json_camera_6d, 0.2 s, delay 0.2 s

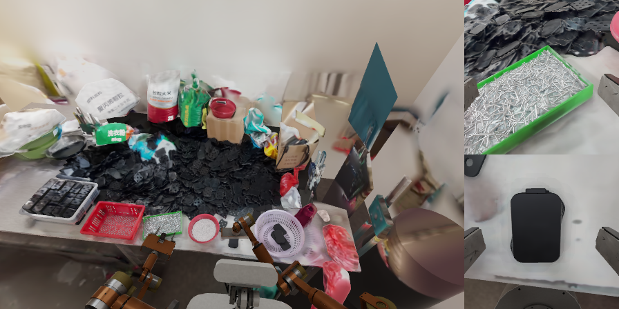R 16 486 1271, -3 50 87, 100 0 3, 74. L -380 449 1244, 11 -40 91, 93 37 5, 84. Camera 1322, 1 -70 -71
{"right": {"position": [0.016, 0.486, 1.271], "rotation": [-0.013, -0.867, 0.497, 1.000, 0.002, 0.029], "gripper": 0.074}, "left": {"position": [-0.380, 0.449, 1.244], "rotation": [0.355, -0.841, -0.408, 0.929, 0.368, 0.049], "gripper": 0.084}}

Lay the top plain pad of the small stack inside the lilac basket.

{"right": {"position": [0.017, 0.492, 1.279], "rotation": [-0.014, -0.869, 0.494, 1.000, 0.001, 0.029], "gripper": 0.073}, "left": {"position": [-0.380, 0.449, 1.244], "rotation": [0.355, -0.841, -0.407, 0.929, 0.367, 0.051], "gripper": 0.083}}
